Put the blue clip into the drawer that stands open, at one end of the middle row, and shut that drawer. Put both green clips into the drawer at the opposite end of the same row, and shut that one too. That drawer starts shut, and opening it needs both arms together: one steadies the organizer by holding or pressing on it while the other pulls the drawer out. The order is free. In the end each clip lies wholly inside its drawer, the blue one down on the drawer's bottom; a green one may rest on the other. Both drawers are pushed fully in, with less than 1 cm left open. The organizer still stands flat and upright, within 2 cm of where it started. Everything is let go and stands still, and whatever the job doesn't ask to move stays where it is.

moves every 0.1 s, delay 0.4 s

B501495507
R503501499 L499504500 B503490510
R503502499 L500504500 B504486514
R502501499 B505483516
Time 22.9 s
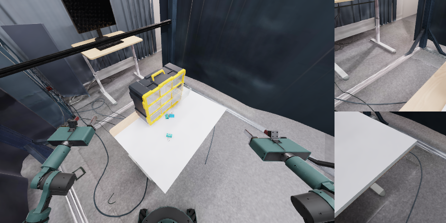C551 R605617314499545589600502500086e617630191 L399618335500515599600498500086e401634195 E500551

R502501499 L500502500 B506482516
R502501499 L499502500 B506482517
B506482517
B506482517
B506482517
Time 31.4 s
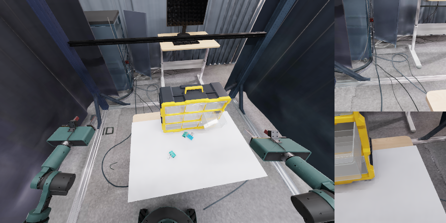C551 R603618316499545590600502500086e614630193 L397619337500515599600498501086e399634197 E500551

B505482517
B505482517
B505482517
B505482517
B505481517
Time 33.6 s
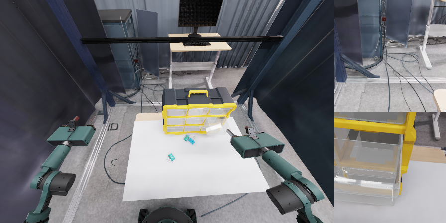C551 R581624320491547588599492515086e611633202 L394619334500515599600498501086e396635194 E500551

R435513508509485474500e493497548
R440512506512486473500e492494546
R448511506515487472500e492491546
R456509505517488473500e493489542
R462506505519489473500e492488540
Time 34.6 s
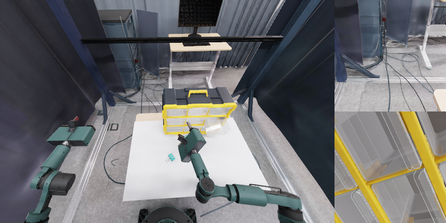C551 R519639329483525595538413530086e604629247 L394619334500515599600498501086e396635194 E500551

R494500503510496490500e498493513
R496499502506498494500e499496507
R499500501502499498500e500498503
hold
hold
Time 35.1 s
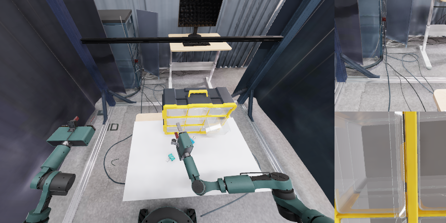C551 R511641331475504597503400505086e601623260 L394619334500515599600498501086e396635194 E500551

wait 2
L504501503500501499500e500501504
L514502511499503497500e501504513
L528504522498505494500e503506526
L544503532497508492500e505508539
L559499539496512491500e506507551
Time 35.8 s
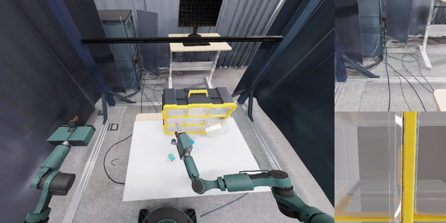C551 R511641332474501597500400501086e601622261 L394619334500515599600498501086e396635196 E500551

L573494542496515491500e508504560
L584487542496517493500e509499567
L593481539495519495500e509493573
L597475532494521498500e510485577
L597471523495522502500e511477577
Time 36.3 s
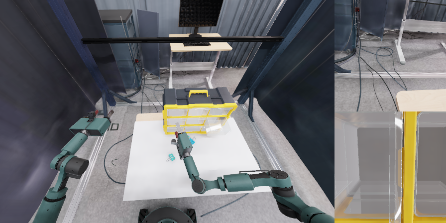C551 R511641332474501597500400501086e601622261 L416621349517520596598484486086e398637214 E500551

L592469514496522506500e511469574
L583471506496520510500e511463570
L570475500496518512500e511459562
L558477497497516513500e510456555
L544480495498513514500e509456546
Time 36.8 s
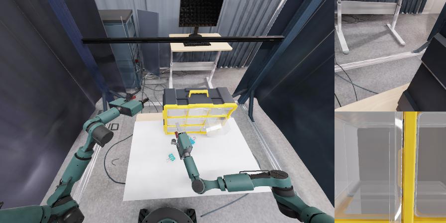C551 R511641332474501597500400501086e601622261 L466612365552530580586478453086e403630251 E500551

L530484495499510514500e508460536
L521488496500507512500e507465528
L514491497500504509500e505474519
L507495499500502505500e503484511
L502497500e501493504
